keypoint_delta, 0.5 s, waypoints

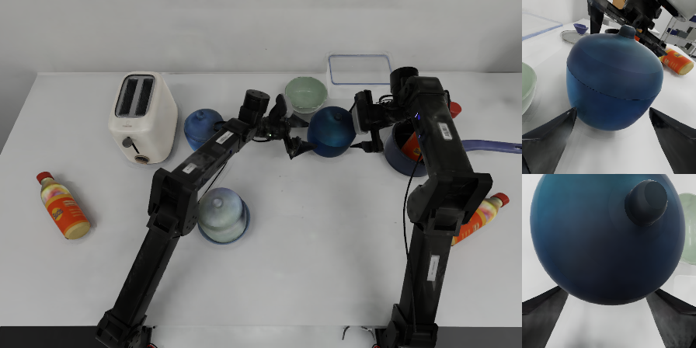R 255 685 477, -46 86 21, -11 -29 95, 88. L 132 686 462, 94 33 5, 13 -23 -96, 88. Camera 758, -1 90 44, 100 1 0

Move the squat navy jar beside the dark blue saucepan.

R482514501481491496479489495 L513515494496494488509490490
